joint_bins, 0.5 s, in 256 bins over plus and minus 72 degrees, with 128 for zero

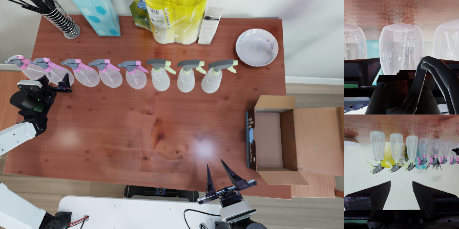R joints -8 27 12 2 -27 -8, 258 -250 182, 90 37 -21, -38 93 0, 43. L joints 11 129 69 44 14 5, 577 394 70, 96 -2 -29, 3 100 2, 76. Camera 310 -146 713, 18 7 -98, 6 -100 -6

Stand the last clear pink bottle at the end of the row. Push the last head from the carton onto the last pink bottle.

128 128 128 128 128 128 126 128 134 129 134 128 128 102
